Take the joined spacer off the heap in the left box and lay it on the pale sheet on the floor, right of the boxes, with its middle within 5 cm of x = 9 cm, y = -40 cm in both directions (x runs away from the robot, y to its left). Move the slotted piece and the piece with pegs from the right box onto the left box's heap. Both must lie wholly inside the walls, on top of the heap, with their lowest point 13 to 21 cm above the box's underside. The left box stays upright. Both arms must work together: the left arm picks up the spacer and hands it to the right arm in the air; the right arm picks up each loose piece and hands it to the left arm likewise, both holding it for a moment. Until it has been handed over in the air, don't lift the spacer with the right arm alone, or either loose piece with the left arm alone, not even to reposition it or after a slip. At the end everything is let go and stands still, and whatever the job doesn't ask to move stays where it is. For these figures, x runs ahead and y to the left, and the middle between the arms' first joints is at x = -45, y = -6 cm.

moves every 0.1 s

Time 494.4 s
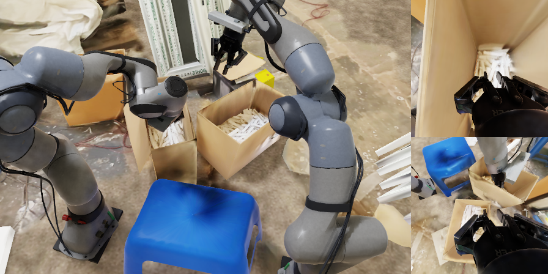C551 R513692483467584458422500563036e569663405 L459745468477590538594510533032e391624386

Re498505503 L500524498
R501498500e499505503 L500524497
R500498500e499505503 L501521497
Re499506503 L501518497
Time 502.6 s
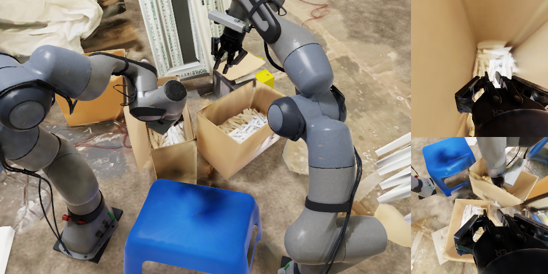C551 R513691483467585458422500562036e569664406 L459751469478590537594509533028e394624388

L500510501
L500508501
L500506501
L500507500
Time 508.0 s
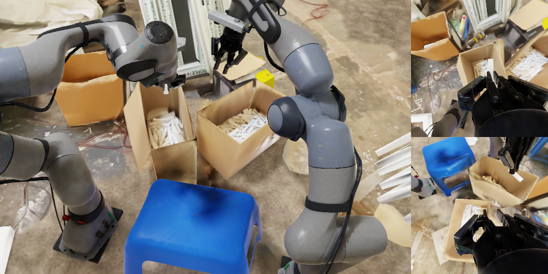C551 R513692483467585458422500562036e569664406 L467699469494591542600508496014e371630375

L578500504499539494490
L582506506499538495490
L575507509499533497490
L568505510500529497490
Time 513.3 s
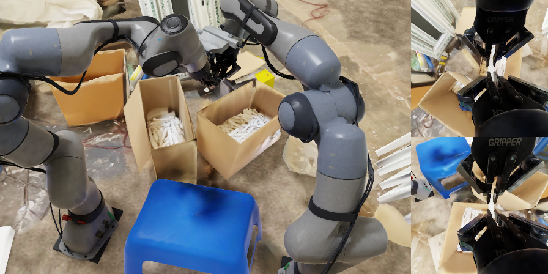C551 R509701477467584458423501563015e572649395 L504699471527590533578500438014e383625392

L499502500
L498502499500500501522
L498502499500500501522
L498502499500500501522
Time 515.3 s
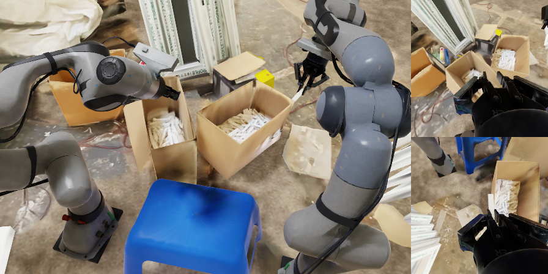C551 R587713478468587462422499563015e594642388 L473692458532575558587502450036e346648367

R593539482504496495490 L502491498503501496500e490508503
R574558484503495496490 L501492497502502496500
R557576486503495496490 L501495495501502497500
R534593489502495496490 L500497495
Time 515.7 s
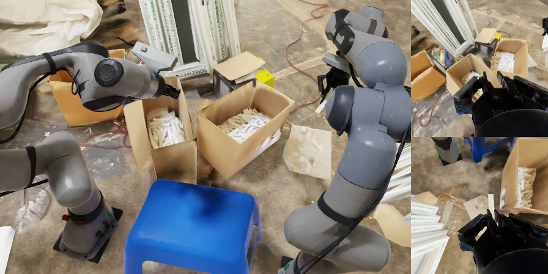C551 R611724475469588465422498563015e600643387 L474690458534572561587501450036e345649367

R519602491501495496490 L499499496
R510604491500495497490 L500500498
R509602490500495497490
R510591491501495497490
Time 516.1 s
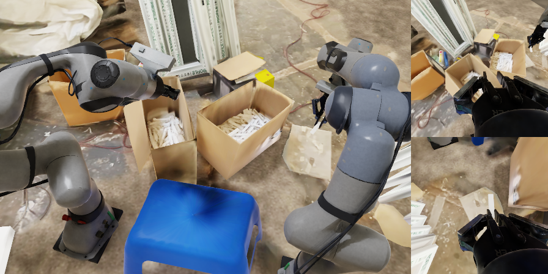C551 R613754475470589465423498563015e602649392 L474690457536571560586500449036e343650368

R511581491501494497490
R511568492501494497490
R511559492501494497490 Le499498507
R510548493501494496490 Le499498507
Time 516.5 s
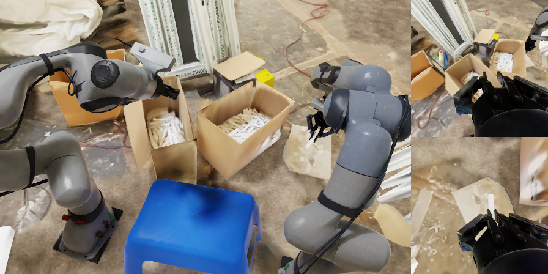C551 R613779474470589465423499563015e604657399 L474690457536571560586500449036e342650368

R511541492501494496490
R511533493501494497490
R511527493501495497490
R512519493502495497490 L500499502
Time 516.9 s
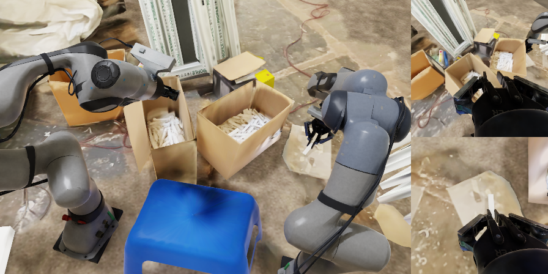C551 R612787474470589465423499563015e605661402 L474690457536572560586500449036e342651370

R512512494502495497490 L500498502
R511508494501494497490 L501498501
R511506493501494497490 L501499501
R511506493501494497490
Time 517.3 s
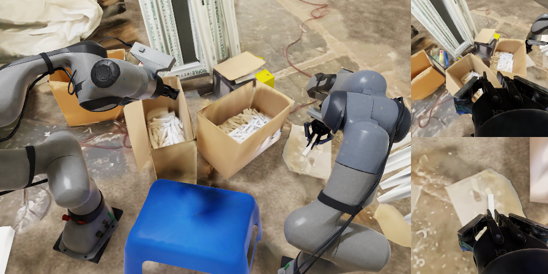C551 R613789474471589465422499563015e605662402 L474690457535571560586500449036e342651370

R511506493501494497490
R509505493501496498490
R506504494501497499490
R503503495
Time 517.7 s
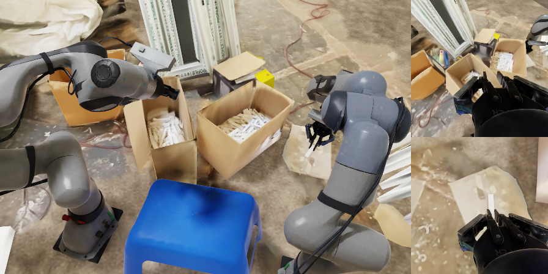C551 R615790473474590465420500560015e605662402 L474690457535571560586500449036e342650370

R501500496
R501499497
R500499497
R500499497
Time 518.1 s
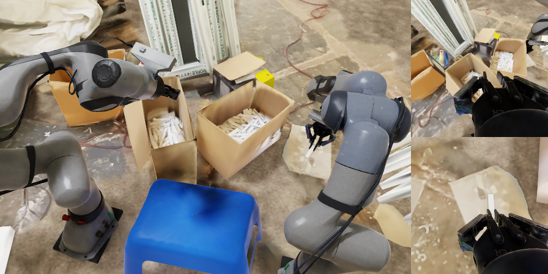C551 R615790473474590465419500559015e605661402 L474690457535572560586500449036e342650370

R500499497
R500499497
hold
hold
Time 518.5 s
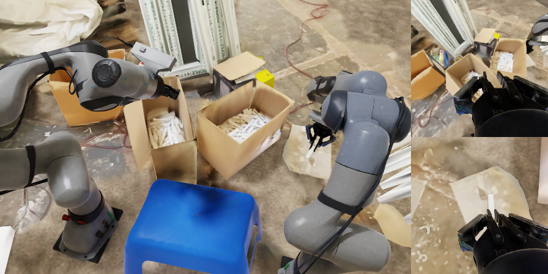C551 R615790472474590465419500559015e605661401 L474690457535572560586500449036e342650370

hold
hold
hold
R500499501500501500514
R500498501500501500512
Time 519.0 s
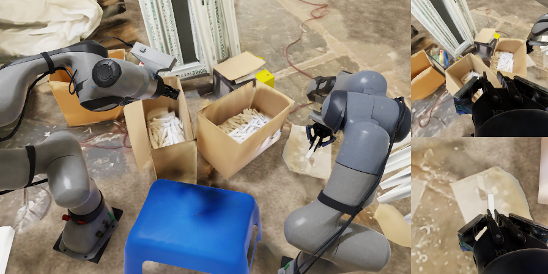C551 R615790472474590465419500559018e605661401 L474690457535572560586500449036e342650370

R500497501500501500512
R500497501500501500506
R499483502
R499469502
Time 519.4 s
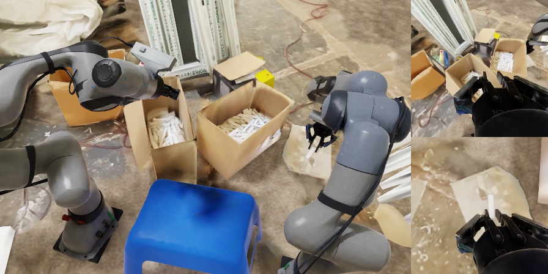C551 R616789472474590465419500559027e605660401 L474690457535572560586500449036e342650370

R499444501
R498424499
R498409499500502499500
R498402499500504498500
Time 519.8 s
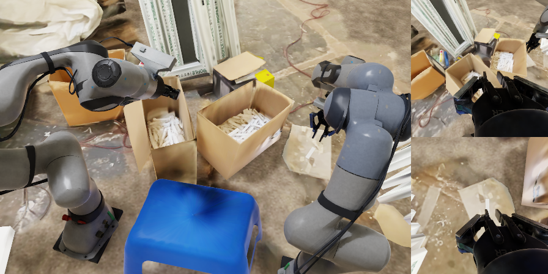C551 R616769473475590465419500559027e603652395 L474690457535572560586500449036e342650370

R498401498500504497500
R498403498500504497500
R496406500500504497500
R495407503501504497500
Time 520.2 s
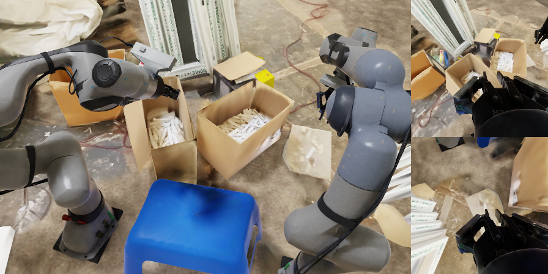C551 R615743472476591467421501561027e599642385 L474690457535572560586500449036e342650370

R473423510501505496500
R451439515502506495500
R426464520502506494500
R410483521501506494500
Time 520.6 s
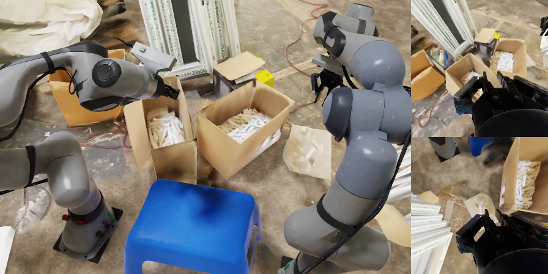C551 R602721474480594472424503565027e593636379 L474690457535572560586500449036e342650370

R404495521501507494500
R405501521502507494500
R409501519503507495500
R412500519504507495500
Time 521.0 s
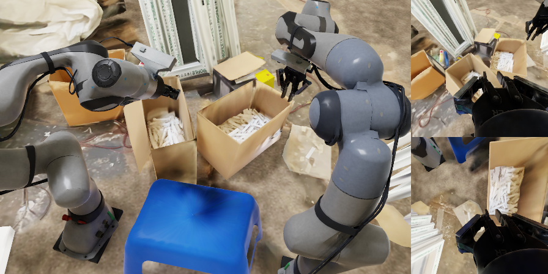C551 R576721479484595474428507569027e586636379 L474690457535572560586500449036e342650370

R418510518504507495500
R424522518504507494500
R447545513502506496500
R468565510501504497500
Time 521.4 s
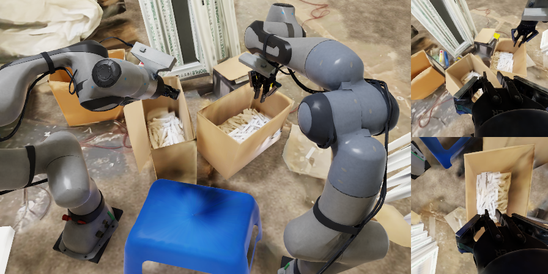C551 R551725482488597479432507573027e580636380 L474690457535572560586500449036e342650370

R489578506500503499500
R501582504
R504575503
R503565502
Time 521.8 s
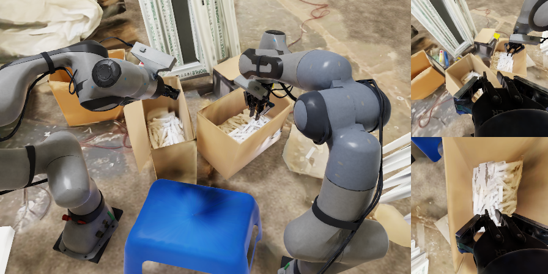C551 R549752481489597479434508574027e579640386 L474690457535572560586500449036e342650370

R502548503
R501535505
R500519506
R499508508
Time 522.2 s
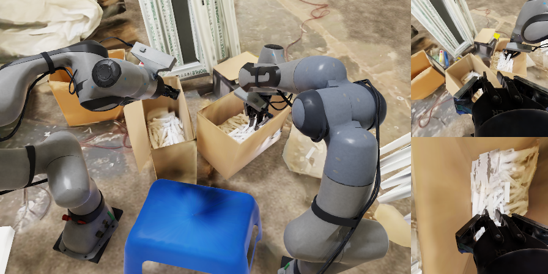C551 R550763480489597479434509575027e579643389 L474690457535572560586500449036e342650370

R499502508
R499500508
R499500508
R499500508
R499500507
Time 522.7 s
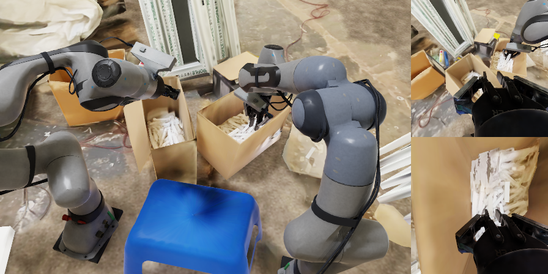C551 R550763480489597479434508575027e579643389 L474690457535572560586500449036e342650370

R499500507
R499501506
R499502505
R499502503
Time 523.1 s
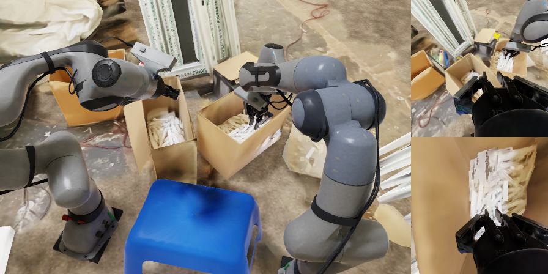C551 R550763482488597480434507575027e579644390 L474690457535572560586500449036e342650370

R499502501
hold
hold
R500498498
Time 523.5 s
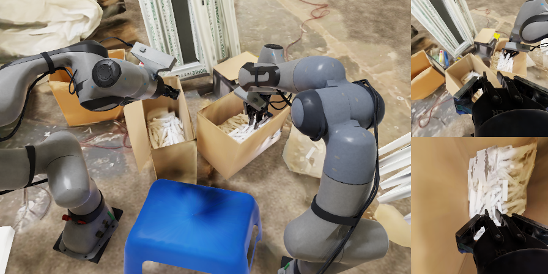C551 R550764482488597480434508575027e579644391 L474690457535572560586500449036e342650370

R500498498
R500498498
R500498498
R500499498
hold
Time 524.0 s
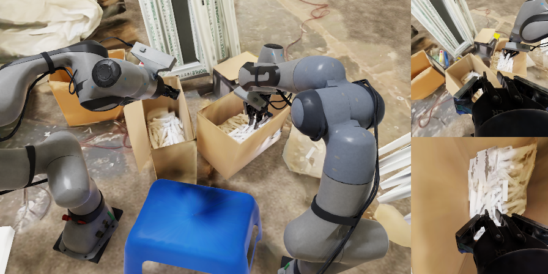C551 R550763482488597479434508575027e579645391 L474690457535572560586500449036e342650370

hold
R501508498
R502514497
R502520496
R502522496
R502522498
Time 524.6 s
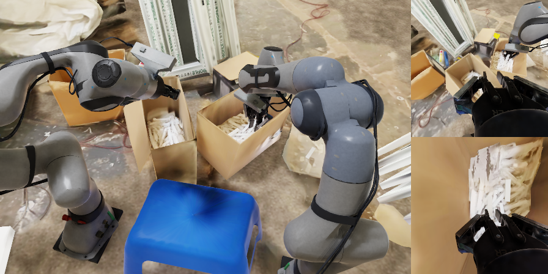C551 R550767481488597478434509574027e580646392 L474690457535572560586500449036e342650370

R501519499
R501517500
R501515500
R501515500
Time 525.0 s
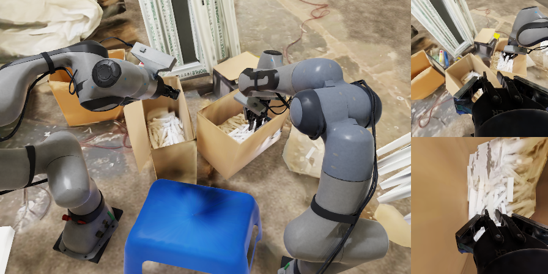C551 R550770481488597478434509574027e580647394 L474690457535572560586500449036e342650370

R501515499
R501512499
R501510499
R501507499
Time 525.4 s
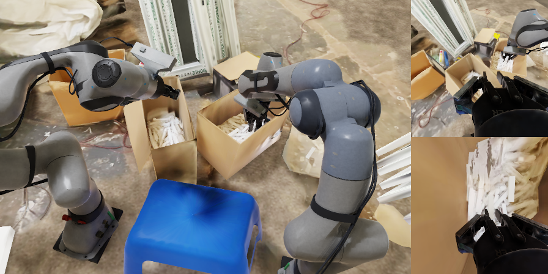C551 R550772481488597478434509574027e580648394 L474690457535572560586500449036e342650370

R501507499
R501507499
R501507499
R501507499
R501507499
R501507498
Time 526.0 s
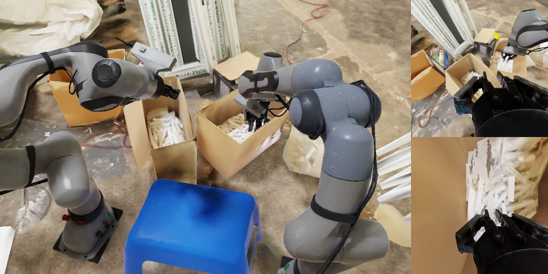C551 R550772482488597479434508574027e580647394 L474690457535572560586500449036e342650370

R501507498
R501507498
R501507498
R501507498
R501506498500500500473
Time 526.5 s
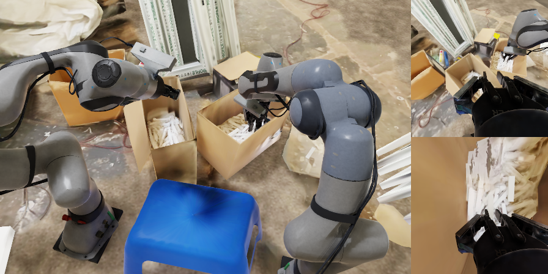C551 R550772482488597479434508574027e580647394 L474690457535572560586500449036e342650370

R501505498500500500473
R501505498500500500473
R502504496499500500486
R502503496499500500486
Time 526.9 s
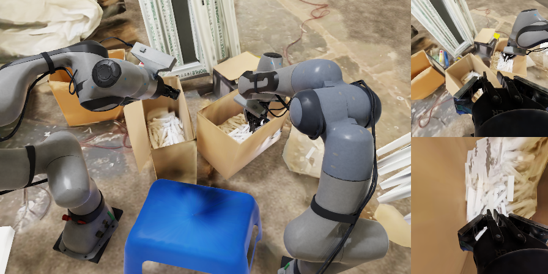C551 R550772482488597480434507575014e580647393 L474690457535572560586500449036e342650370

R502503496499500500486
R501489497
R501476498
R500453499 Le497501506
R499431499 Le497501507
R497414500
R496407500
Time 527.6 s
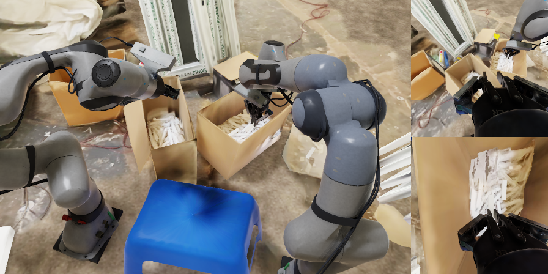C551 R551757483489597480433508574014e579643389 L474690457536571560586500449036e342650371

R490408499
R485412499499500501490
R468419498499497502490
R452425498499493503490 L498500500
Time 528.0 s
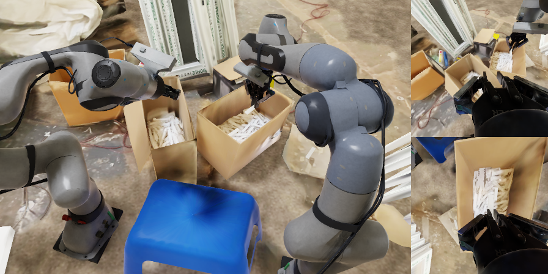C551 R548735484490598481431507572014e579638383 L474690457536571560586500449036e342650372

R435432497500489504490 L511500503
R425437497500486504490 L524499506
R423441497500485504490 L542500511e541459520
R425445498500485504490 L559500516e561445526
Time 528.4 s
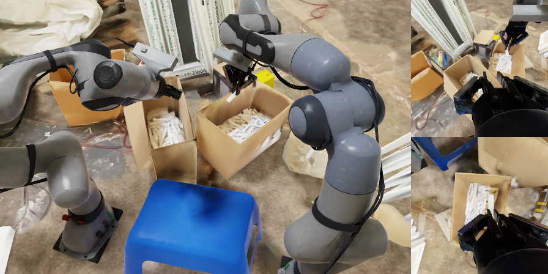C551 R526714482489598482420502560014e574638382 L477689457537570561586499449036e344648373

R438453496499487503490 L569502519
R449460494499490502490 L573504521499500503500
R466470491498494501490 L566505520499500503500
R477476488498497501490 L556505517499500503500
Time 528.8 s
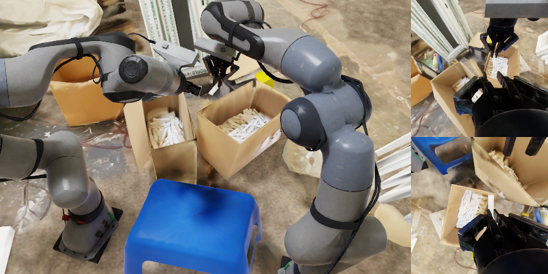C551 R511703479489598482414499551014e570640383 L492689461536571560586499449036e357636380

R487484490 L540504512
R493489493 L527502509
R496491494 L518501506
R496491494 L514501504
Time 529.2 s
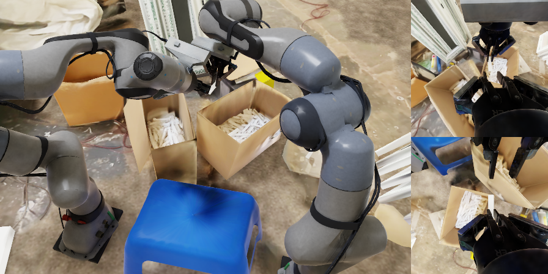C551 R509702478488598482413499550014e570640383 L497690463535572560586500450036e365632382

R496491494 L512501504
R495492496 L512502504
R495494498 L512503504
R496497499 L510503504
